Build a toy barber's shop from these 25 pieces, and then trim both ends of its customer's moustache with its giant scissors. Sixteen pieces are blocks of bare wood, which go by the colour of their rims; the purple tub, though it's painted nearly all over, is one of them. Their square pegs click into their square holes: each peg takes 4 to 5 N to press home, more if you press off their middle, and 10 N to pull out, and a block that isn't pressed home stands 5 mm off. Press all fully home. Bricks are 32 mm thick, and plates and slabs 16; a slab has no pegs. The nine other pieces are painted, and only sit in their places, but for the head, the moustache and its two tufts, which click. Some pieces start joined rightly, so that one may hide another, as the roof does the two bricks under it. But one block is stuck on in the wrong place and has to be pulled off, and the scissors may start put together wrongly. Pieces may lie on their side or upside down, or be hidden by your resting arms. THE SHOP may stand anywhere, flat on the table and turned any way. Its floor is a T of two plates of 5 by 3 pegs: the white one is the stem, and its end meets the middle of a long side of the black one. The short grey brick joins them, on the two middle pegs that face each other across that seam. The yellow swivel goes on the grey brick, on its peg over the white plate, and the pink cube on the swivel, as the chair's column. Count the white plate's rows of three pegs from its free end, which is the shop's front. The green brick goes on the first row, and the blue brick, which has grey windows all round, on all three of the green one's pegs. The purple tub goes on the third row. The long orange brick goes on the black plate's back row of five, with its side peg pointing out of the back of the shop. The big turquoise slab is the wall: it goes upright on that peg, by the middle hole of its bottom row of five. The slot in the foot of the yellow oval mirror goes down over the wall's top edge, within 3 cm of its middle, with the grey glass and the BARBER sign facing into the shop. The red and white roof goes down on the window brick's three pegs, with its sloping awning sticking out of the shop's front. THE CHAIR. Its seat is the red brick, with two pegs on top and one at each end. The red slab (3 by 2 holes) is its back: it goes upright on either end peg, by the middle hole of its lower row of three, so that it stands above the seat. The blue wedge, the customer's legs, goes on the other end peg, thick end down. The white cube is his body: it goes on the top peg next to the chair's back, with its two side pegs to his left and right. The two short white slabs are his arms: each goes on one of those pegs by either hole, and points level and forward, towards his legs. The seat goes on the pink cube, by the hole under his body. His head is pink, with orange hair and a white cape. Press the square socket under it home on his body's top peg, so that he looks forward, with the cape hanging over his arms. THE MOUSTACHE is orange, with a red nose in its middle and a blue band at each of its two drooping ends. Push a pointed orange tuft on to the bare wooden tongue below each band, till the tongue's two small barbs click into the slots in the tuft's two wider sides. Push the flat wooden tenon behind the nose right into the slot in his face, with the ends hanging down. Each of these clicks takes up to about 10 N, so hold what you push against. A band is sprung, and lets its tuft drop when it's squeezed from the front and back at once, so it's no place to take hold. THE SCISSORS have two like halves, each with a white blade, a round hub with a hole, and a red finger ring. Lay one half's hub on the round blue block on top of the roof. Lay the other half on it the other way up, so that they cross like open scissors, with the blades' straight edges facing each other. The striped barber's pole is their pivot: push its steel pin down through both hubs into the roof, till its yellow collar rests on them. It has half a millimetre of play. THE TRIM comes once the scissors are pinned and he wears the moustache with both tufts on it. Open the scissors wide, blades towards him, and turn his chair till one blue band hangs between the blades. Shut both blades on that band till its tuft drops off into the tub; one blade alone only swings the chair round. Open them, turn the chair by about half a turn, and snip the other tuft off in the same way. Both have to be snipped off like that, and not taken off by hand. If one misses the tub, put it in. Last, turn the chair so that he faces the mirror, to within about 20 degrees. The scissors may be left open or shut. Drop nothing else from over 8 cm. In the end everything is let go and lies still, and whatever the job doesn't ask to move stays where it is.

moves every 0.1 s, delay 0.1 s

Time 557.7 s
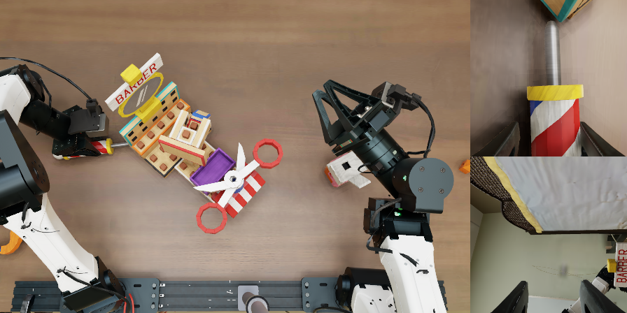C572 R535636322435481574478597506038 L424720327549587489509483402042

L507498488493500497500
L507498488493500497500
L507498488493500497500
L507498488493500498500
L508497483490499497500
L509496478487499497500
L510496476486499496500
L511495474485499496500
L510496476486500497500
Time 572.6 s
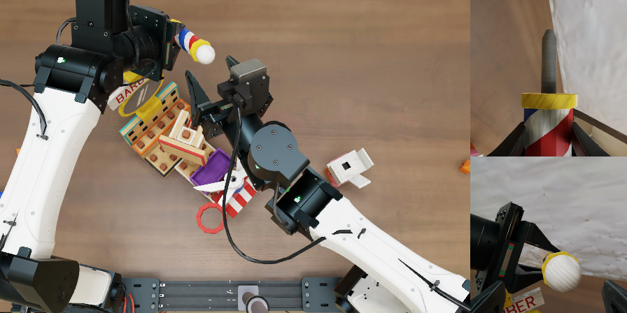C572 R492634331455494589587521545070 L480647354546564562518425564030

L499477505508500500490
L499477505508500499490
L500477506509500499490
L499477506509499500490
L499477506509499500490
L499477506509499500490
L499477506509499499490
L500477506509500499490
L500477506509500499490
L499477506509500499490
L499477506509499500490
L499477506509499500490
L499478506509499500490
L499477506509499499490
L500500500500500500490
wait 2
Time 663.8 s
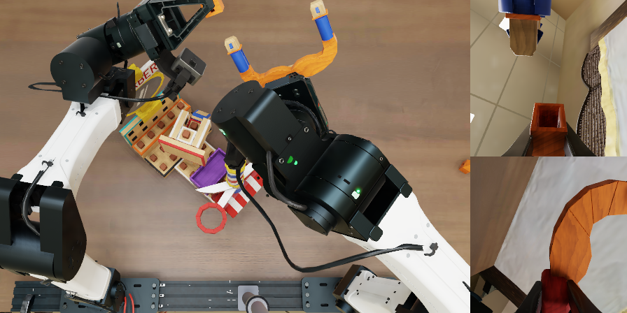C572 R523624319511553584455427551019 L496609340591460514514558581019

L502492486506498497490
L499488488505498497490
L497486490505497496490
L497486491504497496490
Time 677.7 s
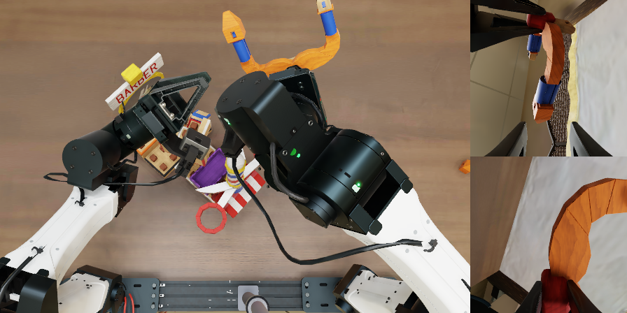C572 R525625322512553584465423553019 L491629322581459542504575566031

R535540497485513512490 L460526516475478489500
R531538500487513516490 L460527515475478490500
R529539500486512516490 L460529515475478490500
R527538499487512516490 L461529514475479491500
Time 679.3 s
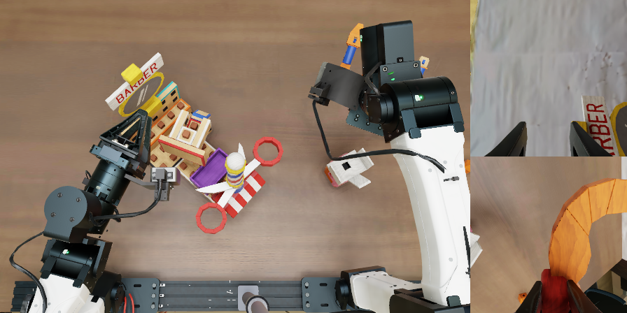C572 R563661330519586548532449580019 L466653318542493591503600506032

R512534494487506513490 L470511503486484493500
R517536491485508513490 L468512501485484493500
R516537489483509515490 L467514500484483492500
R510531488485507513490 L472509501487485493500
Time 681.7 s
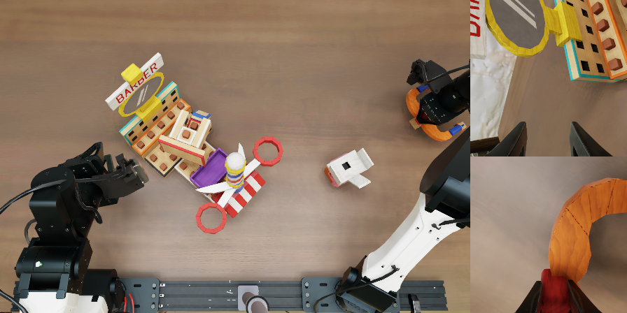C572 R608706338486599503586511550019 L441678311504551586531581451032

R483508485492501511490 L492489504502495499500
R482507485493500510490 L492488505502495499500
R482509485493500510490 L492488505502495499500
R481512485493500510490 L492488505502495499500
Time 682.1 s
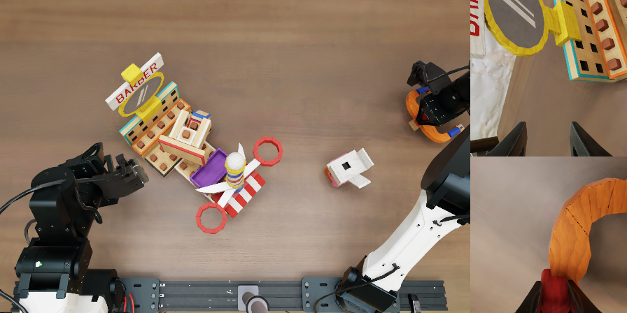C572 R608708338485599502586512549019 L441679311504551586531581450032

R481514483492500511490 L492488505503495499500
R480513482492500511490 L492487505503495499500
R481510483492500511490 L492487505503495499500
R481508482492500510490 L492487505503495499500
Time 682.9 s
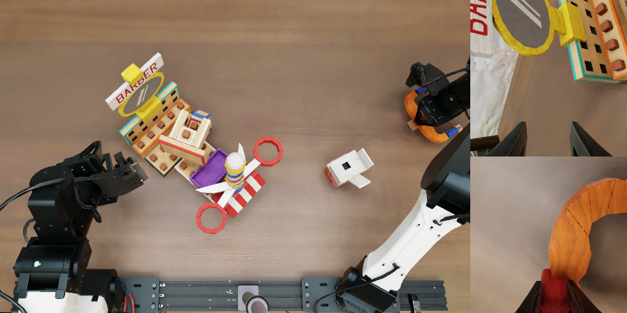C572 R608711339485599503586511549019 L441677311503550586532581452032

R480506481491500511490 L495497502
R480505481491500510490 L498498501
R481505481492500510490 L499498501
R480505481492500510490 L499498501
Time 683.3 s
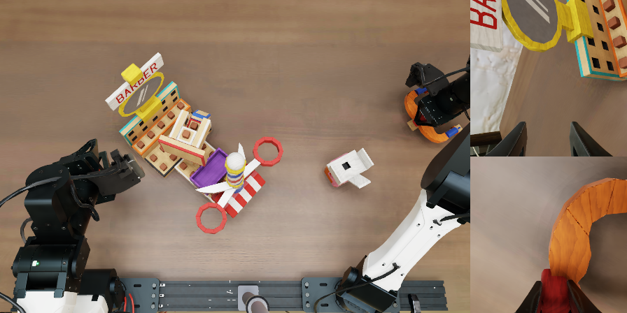C572 R608711339485599503586511549019 L439676312501550587533582453032

R480505481492500510490 L499498501
R481504482492500510490 L499498501
R481503482492500510490 L499498501
R481503482492500510490 L499498501
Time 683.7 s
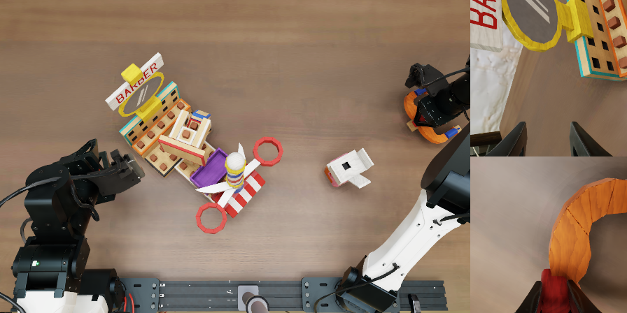C572 R608711338485599503586512549019 L439676312501550587533582453032

R481503482492500510490 L499498501
R481503482492500510490
R481503482492500510490
R482503482492500510490
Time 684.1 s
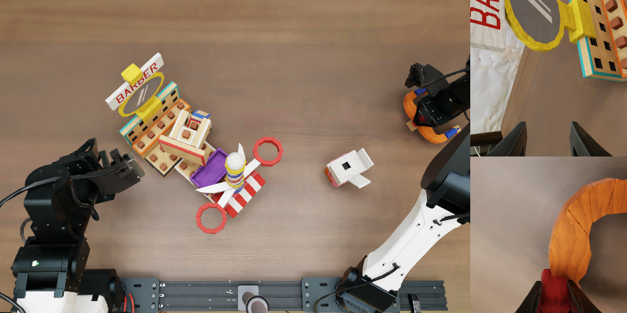C572 R608711338484599503586512549019 L439676312501549587534582454032

R484503483492500508490
R488502486493500506490
R491501488494500504490
R492501490495500504490
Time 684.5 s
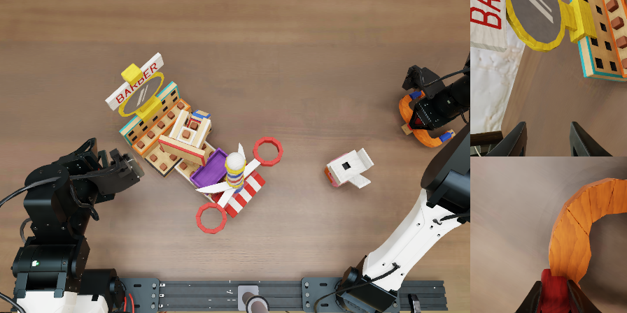C572 R605712337480598500586518548019 L439675312501549587534582454032

R493501490495500504490
R493501490495500504490
R493501490495500503490
R494500491496500503490
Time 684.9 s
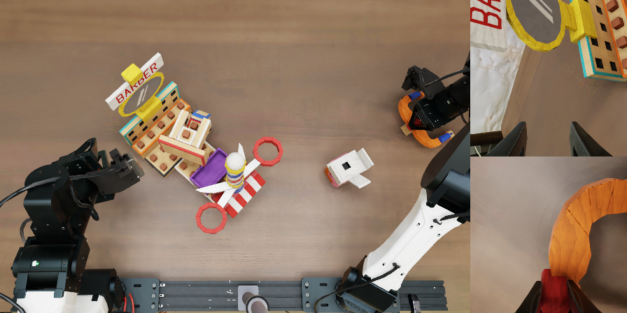C572 R605712336479598500586519548019 L439675312501549587534582454032

R494500491496500503490
R494500491496499503490
R494500491496500503490
R494500491496500503490
R494500491496500503490
R494500491496499503490
R494500491496500503490
R494500491496500503490
R495500492496500502490
R495500492496500502490
R496500493496500502490
R496500493497499502490
R496500493497499502490
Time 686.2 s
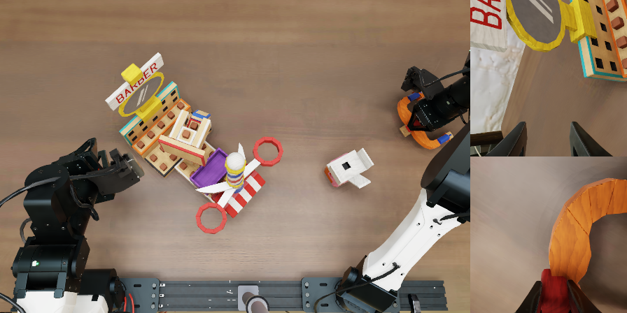C572 R605712336478598499585520548019 L439675312501549587534582454032

R496500494497500502490
R496500494497500502490
R496502496498500501490
R496505498
R497505498499499501490
R498506498499499500490
R498507496498499500490
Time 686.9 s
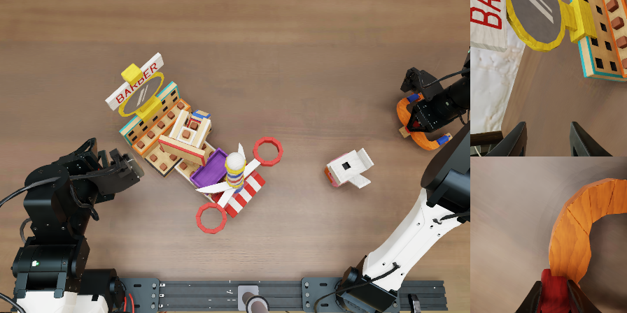C572 R604713335478597498585520548019 L439675312501549587534582454032

R497507494497499500490
R499507493496499500490
R499506494497499500490
R499504495497499500490
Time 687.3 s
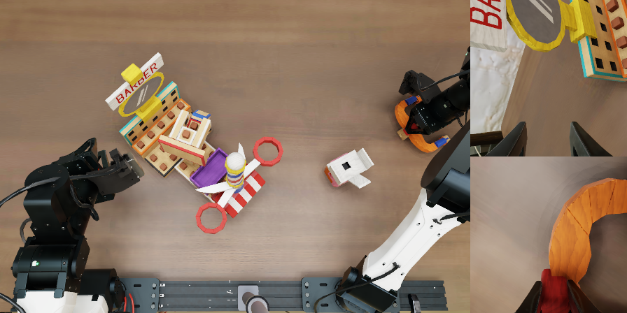C572 R604714334477597497585521548019 L439675312501549587534582454032

R499504495497499500490
R499504495497499500490
R499504495497499500490
R499504495497499500490
R499504496497499500490
R499504496
R500504495
R500504495
R500504495
R499504496
R499504496
R497502499499500501526
R496501503501500501526
R496501503501500501522
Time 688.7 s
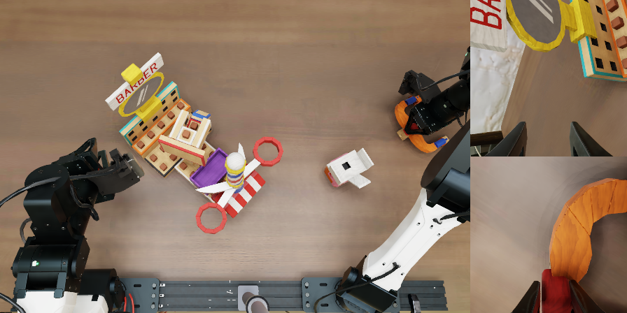C572 R604715334477597497585521548022 L439675312501549587533582454032

R498498503
R501480499499500501500
R504464494497500501500
R498447489502502505500
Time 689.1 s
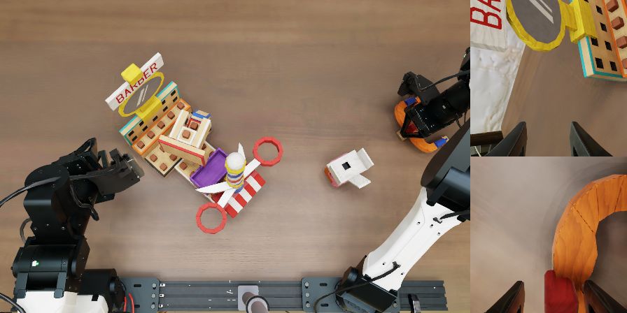C572 R604714334476597495585523547043 L439675312501549587533582454032

R491438483507503509500
R483441475514505511500
R479441476522506511500
R474448477527506510500
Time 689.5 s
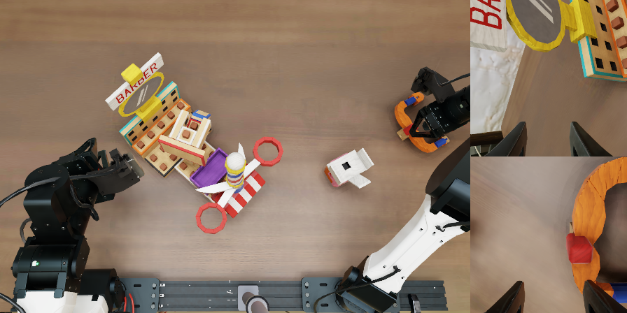C572 R602703328469595499585528544043 L439675312501549587533582454032

R475456485532506509500
R475465488534506507500
R475468491536505506500
R474472492537504504500
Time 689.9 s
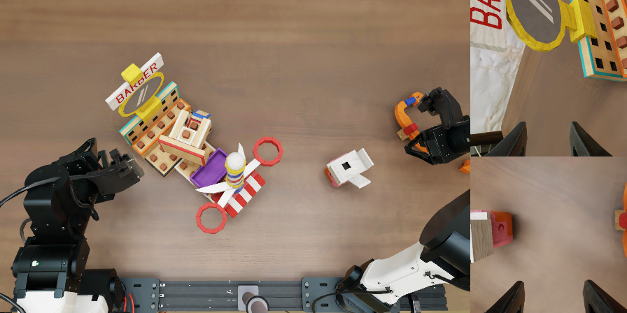C572 R593694316461589522586528542043 L439675312501549587533582454032

R474474493538503502500
R472479492537503502500
R471482491537502501500
R481482499529501500500
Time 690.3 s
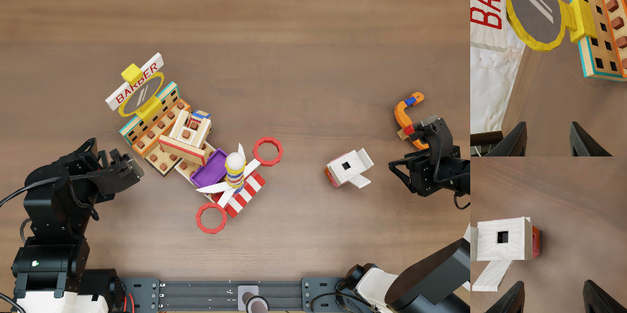C572 R585692309459580545588522542043 L439675312501549587533582454032

R481485499529500499500
R480489499529500498500
R481492496526500499500
R482490499525499498500
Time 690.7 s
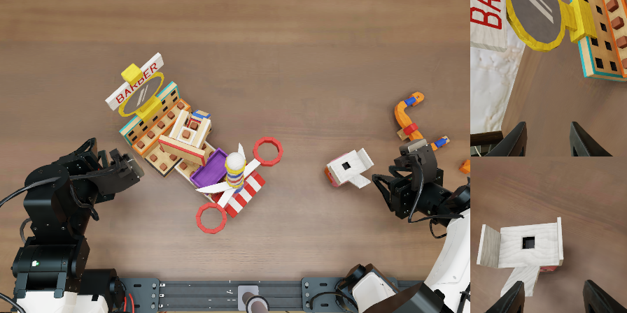C572 R575694302459566563589515543043 L439675312501549587533582454032

R487490504524499497500
R486493502522499498500
R490491503519499498500
R494489508516499498500
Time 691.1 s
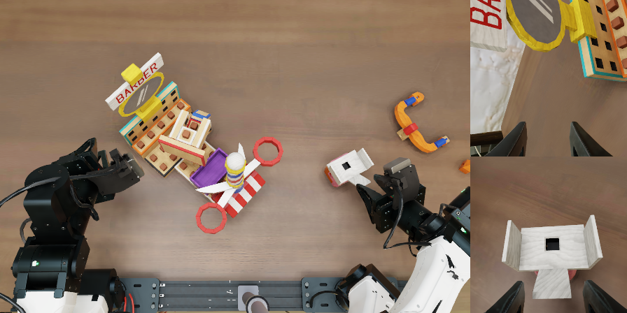C572 R569697300459556572589508545043 L439675312501549587533582454032

R495490510513499498500
R495491511511499498500
R495491511510499498500
R497489510509499498500
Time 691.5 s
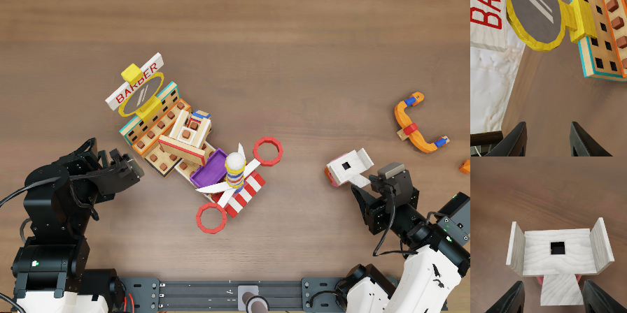C572 R567698300459552575589505545043 L439675312501549587533582454032

R498489511509500498500
R498489512508500498500
R498490512508499497500
R501490511507500497500
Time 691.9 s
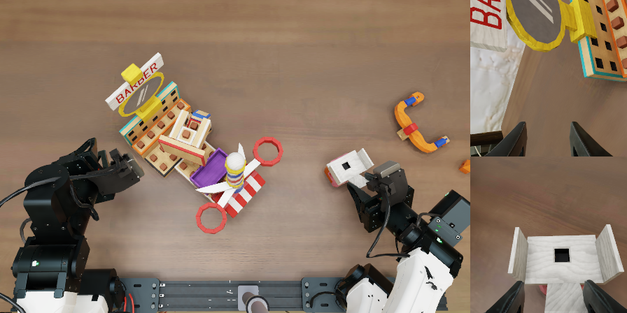C572 R565699302458550576589505545043 L439675312501549587533582454032

R503489509506500497500
R503490507506500497500
R503490506506500497500
R503490506506500497500
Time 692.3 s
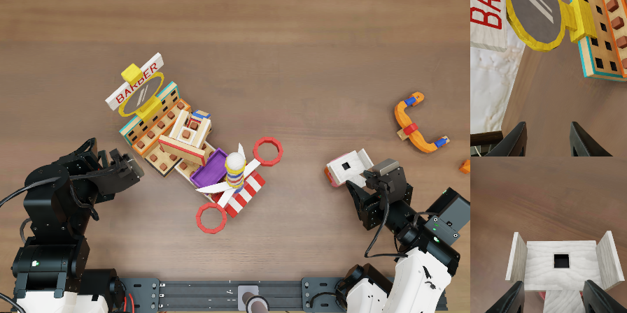C572 R565699303458549577589505545043 L439675312501549587533582454032

R502490506506500497500
R502490505505500497500
R502491505505500497500
R502490505505500496500
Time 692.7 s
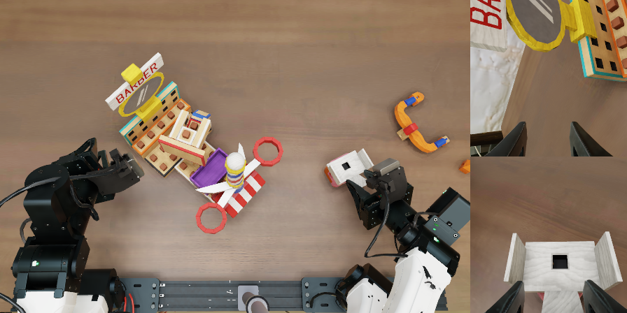C572 R565699303459549577589505545043 L439675312501549587533582454032

R502490505506499496500
R502490505506499496500
R502490505506499497500
R502490505506499497500
R499495508505500497540
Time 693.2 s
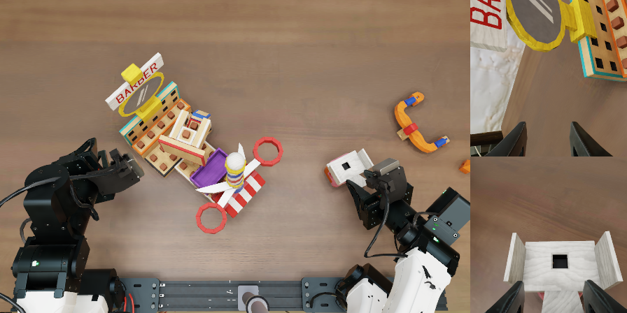C572 R565699303459549577589505545043 L439675312501549587533582454032

R495499512504500498540
R495499516505500497533
R500494520507501495513
R503492522508502495507
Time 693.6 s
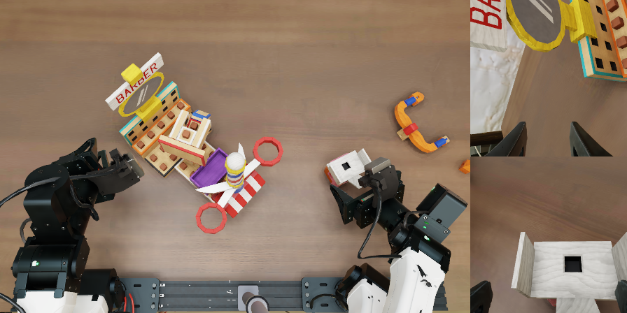C572 R562702304457550575588507547091 L439675312501549587533582454032

R503491521508502495500
R504491518508502496500
R504490517508503496500
R503490517508502496500
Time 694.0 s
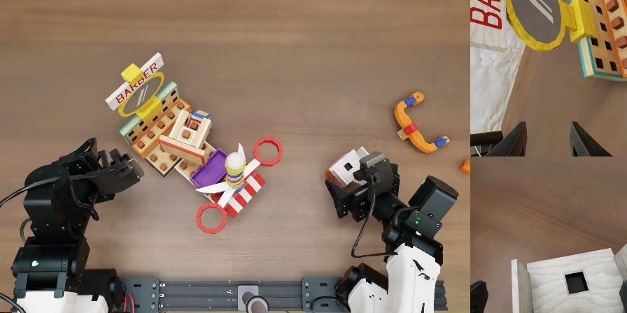C572 R561703307457551575588506546095 L439675312501549587533582454032

R501490517508502496500
R503490514507502497500
R503491513507502497500
R502491513506501497500
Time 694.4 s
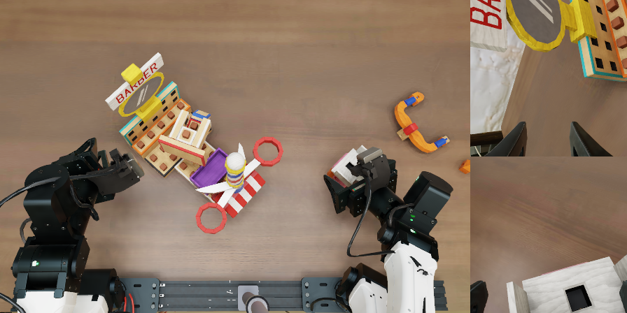C572 R561704310459550576589504546095 L439675312501549587533582454032

R501491511506501497500
R501490509506501498500
R502490507506501498500
R502490506505501498500
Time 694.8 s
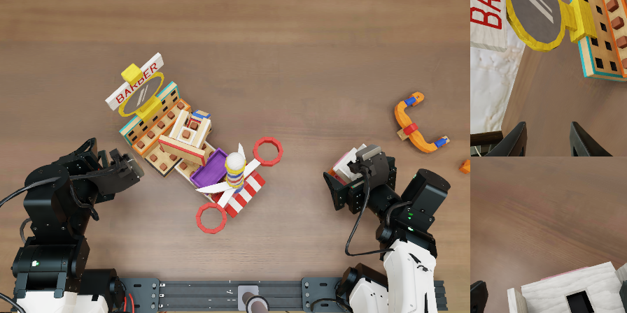C572 R561704311460550577589503545095 L439675312501549587533582454032

R502490506505500498500
R502490506505500498500
R502490506505500498500
R502490506505500498500
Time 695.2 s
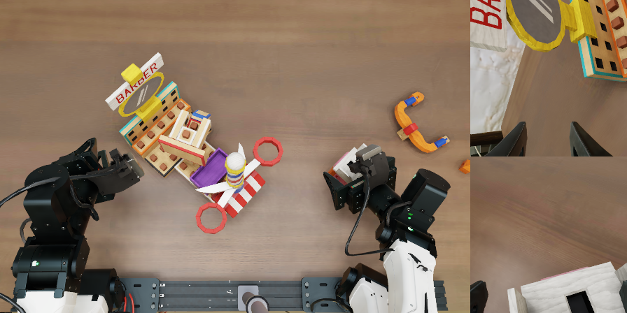C572 R561704311460550577589502545095 L439675312501549587533582454032

R501490505505500498500
R501490505505500498500
R502490505505500498500
R502490505505500499500
R501490505505500498500
R501490505505500498500
R501490505505500498500
R501490505505500498500
R502490505505500498500
R502491505505500499500
R502492505504500499500
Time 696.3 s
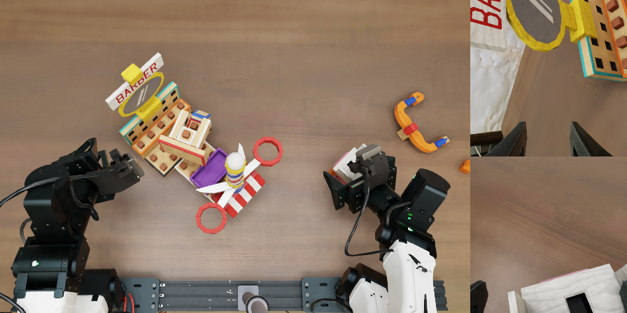C572 R561704312460549577589502545095 L439675312501549587533582454032

R502493504504500499500
R502493504504500499500
R501493504504500499500
R501493504503500499500
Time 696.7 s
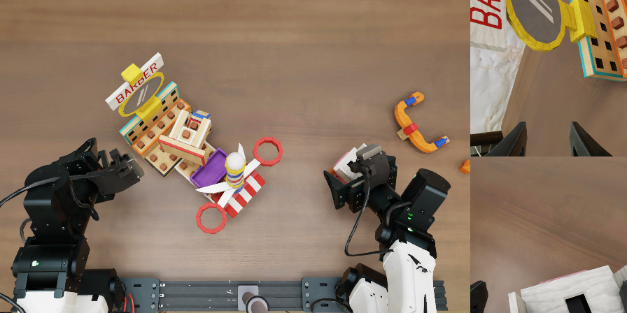C572 R561703312460549578589501545095 L439675312501549587533582454032

R501494504503500499500
R501494503503500499500
R502494503503500499500
R502494503503500499500
R502494503503500499500
R502494503503500499500
R503492503504500498500
R505491504505500498500
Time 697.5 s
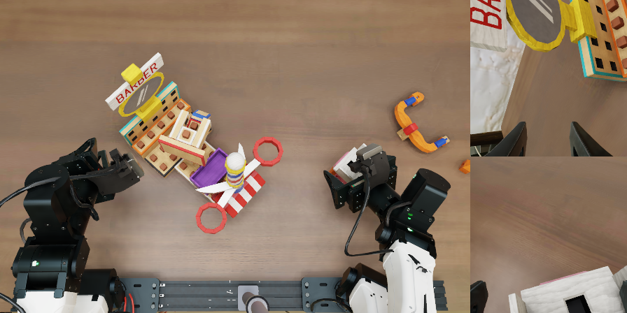C572 R561703312460548578589501545095 L439675312501549587533582454032

R506490503505500497500
R506490503505499497500
R504491503504499497500
R502492503503498498500
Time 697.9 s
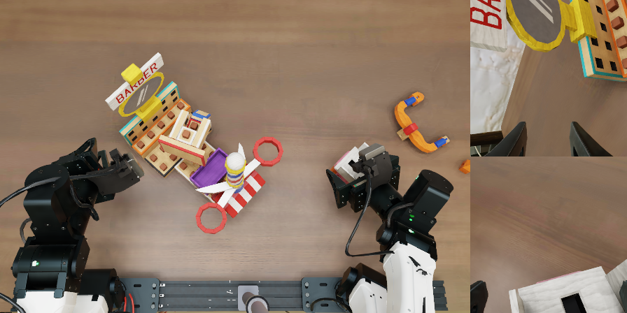C572 R562702312462547579590499544095 L439675312501549587533582454032

R501493503503498499500
R501493503503498499500
R501492503503498499500
R501493503503498499500
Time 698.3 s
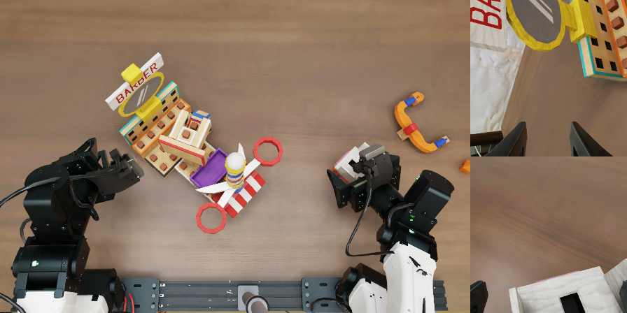C572 R562702312462547579590498544095 L439675312501549587533582454032

R501493503
R501493503
R500493503
R500493503
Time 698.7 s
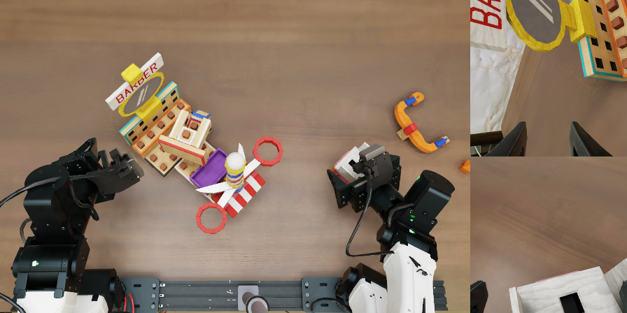C572 R562702312462547580590498544095 L439675312501549587533582454032

R500493503
R501494503
R501494503
R501494503
R501494503
R500494503
R500495502
R500495502
R500495502
R500495502
R500495502
R500495502
R500496502
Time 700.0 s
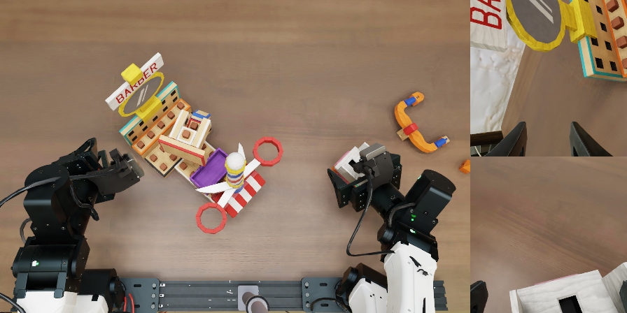C572 R562701313461546580589497545095 L439675312501549587533582454032

R500498501
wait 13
R500503499498501501500
R501505498497501501500
R500506497496501501500
R500507496495501501500
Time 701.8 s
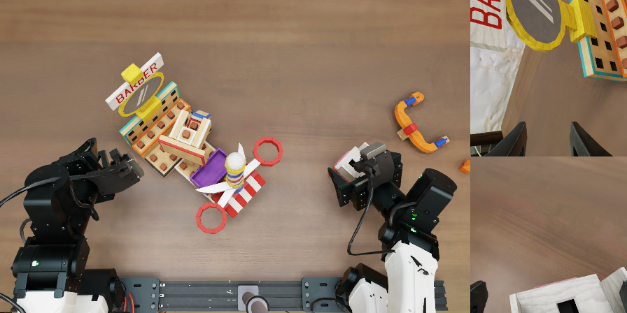C572 R562700313461546580589497546095 L439675312501549587533582454032

R500506497496501501500
R501506497497501501500
R501502500500501500500
R502498502502501499500
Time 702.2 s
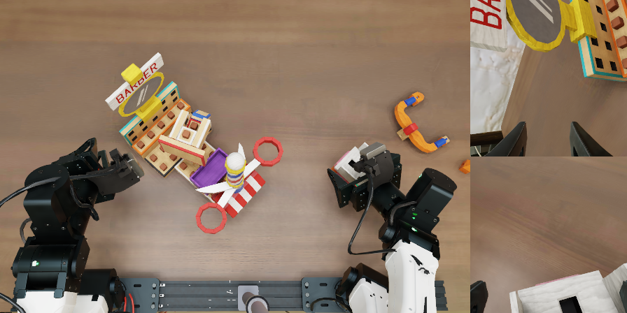C572 R562701312460547579589498546095 L439675312501549587533582454032

R501497502
R501497502
R501498502
R501498502
R501498501
R501498501
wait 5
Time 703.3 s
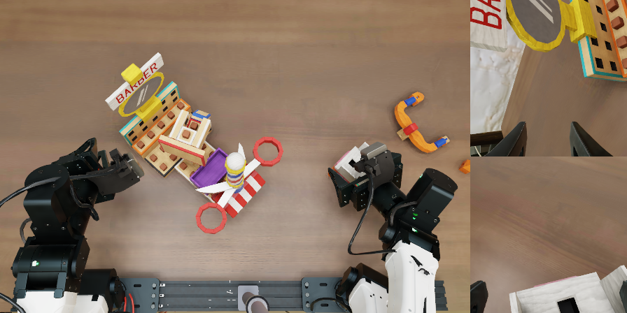C572 R562700313461546580589497545095 L439675312501549587533582454032

hold
R500502500
R500502500
R500503499
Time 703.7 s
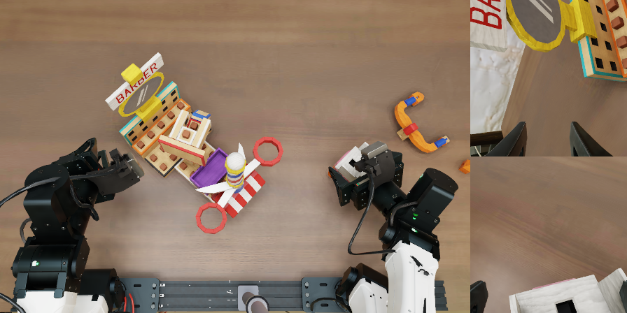C572 R563699313461545580589496545095 L439675312501549587533582454032

R501503499499501500471
R501503499499501500471
R500504498499500500483
R500504498
